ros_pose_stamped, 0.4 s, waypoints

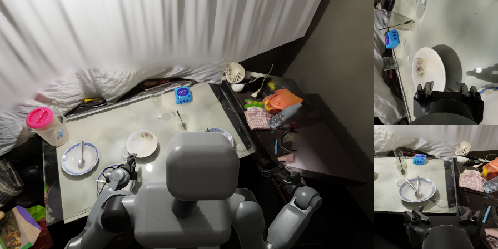R 298 -455 227, 76 29 -58, 37 -93 2, 89. L 379 275 95, 66 -12 -74, -73 13 -68, 59. Camera -142 9 1372, 51 -3 -86, -2 -100 3
right_pose: {position: {x: 0.2978, y: -0.4549, z: 0.2272}, orientation: {x: -0.871, y: -0.174, z: -0.453, w: 0.077}}
right_gripper: {position: 0.0894}
left_pose: {position: {x: 0.3792, y: 0.2747, z: 0.0954}, orientation: {x: -0.597, y: 0.716, z: -0.278, w: 0.233}}
left_gripper: {position: 0.0594}

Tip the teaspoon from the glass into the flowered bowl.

left_pose: {position: {x: 0.3782, y: 0.2761, z: 0.1157}, orientation: {x: -0.598, y: 0.714, z: -0.281, w: 0.233}}
left_gripper: {position: 0.0894}
